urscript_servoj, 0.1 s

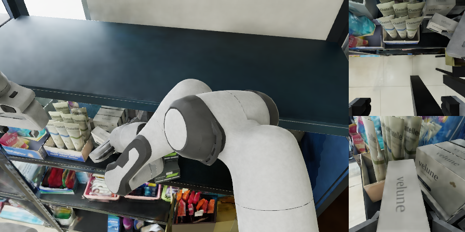R joints 21 48 23 -117 -15 206 30, 469 231 99, 35 66 -67, 88 -47 0, 30. L joints 9 -40 11 -160 8 121 59, 305 388 311, 2 -1 -100, 0 -100 1, 77. Camera -72 -110 837, 69 12 -71, 18 -98 0
servoj([0.3744, 0.8345, 0.3963, -2.0418, -0.2580, 3.5974, 0.5156]) # right
rq_move(157) # right
servoj([0.1657, -0.7032, 0.1997, -2.7958, 0.1394, 2.1136, 1.0294]) # left
rq_move(2) # left

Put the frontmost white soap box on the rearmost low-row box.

servoj([0.3637, 0.7808, 0.3997, -2.0932, -0.2525, 3.5954, 0.5232]) # right
rq_move(181) # right
